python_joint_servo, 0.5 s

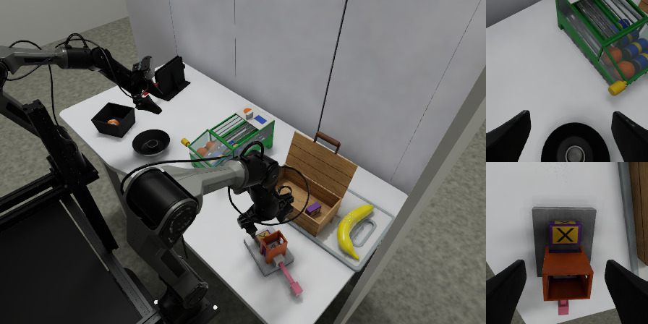R joints 0 80 -47 -5 55 -73, 245 -311 114, 6 -1 -100, 97 -25 6, 75. L joints -3 69 -43 -30 36 53, 293 212 191, 52 -38 -77, -59 -81 0, 80. Camera -122 -603 836, 48 49 -73, 72 -70 0
right.servo_j([0.000, 1.398, -0.814, -0.091, 0.966, -1.272])
right.gripper.move(0.075)
left.servo_j([-0.054, 1.197, -0.754, -0.519, 0.634, 0.923])
left.gripper.move(0.080)

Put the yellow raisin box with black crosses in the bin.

right.servo_j([0.020, 1.499, -0.847, -0.076, 0.957, -1.247])
